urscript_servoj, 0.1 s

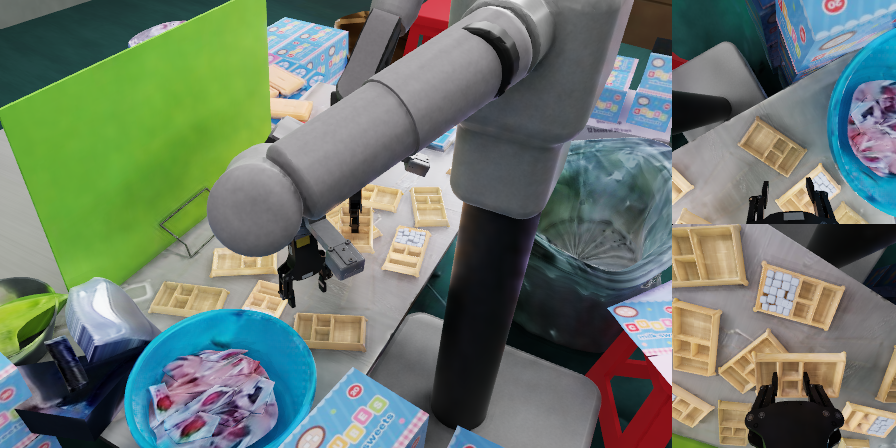R joints 80 11 -125 -94 -29 -22 52, 273 -3 70, -1 0 -100, -45 89 1, 35. L joints -59 64 99 -115 59 -53 -53, 235 239 101, -6 4 -100, 47 88 1, 55. Camera -169 837 849, 39 -67 -64, -87 -50 -1
servoj([1.3876, 0.1894, -2.1822, -1.6370, -0.5130, -0.3857, 0.9050]) # right
rq_move(129) # right
servoj([-1.0359, 1.1091, 1.7276, -2.0115, 1.0357, -0.9269, -0.9300]) # left
rq_move(54) # left

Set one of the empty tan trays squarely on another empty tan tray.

servoj([1.4246, 0.2059, -2.2210, -1.6228, -0.6483, -0.5271, 0.7997]) # right
rq_move(170) # right
servoj([-1.0467, 1.0902, 1.8035, -2.0207, 1.2478, -0.9699, -0.7811]) # left
rq_move(59) # left
